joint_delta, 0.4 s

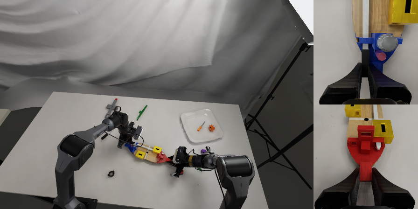R joints 8 111 -34 -83 -45 22, 277 -103 27, 20 74 -64, 97 -26 0, 18. L joints -21 119 -81 -9 59 87, 360 134 47, -4 -13 -99, -97 26 0, 11. Camera -70 -37 919, 64 3 -77, 9 -100 3

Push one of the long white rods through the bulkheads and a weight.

R500500500500500500486 L498500499495500500512
